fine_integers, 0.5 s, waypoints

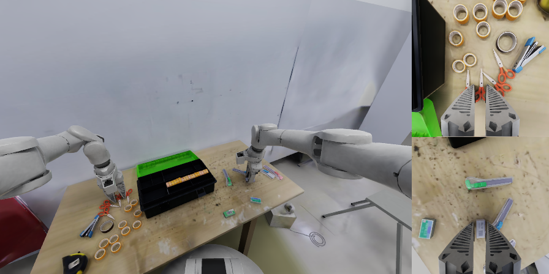R 516 -224 20, 15 0 -99, 99 1 15, 33. L 396 470 16, 6 3 -100, -54 84 -1, 31. Base. Camera -121 26 672, 87 0 -50, -1 -100 -1
51565,-22377,2047,21322,21576,1559,3349,39596,46976,1584,-8689,29461,230,3052,0,0,0

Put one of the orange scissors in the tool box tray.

51565,-22377,2047,21315,21645,1490,2542,39398,47193,1568,-8818,29495,356,2321,0,0,-1
